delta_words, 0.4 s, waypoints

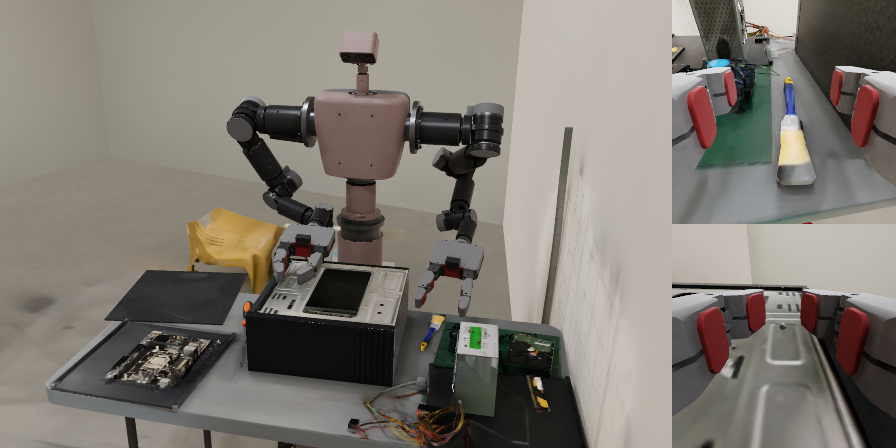R -125 739 1612, -21 13 -97, -98 0 21, 35. L 288 840 1639, -35 31 -88, -93 0 37, 106. Camera 912, 0 34 94, 100 0 0

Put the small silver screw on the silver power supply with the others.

R left 4 up 46 tipaway 0 open 69 L right 0 close 1
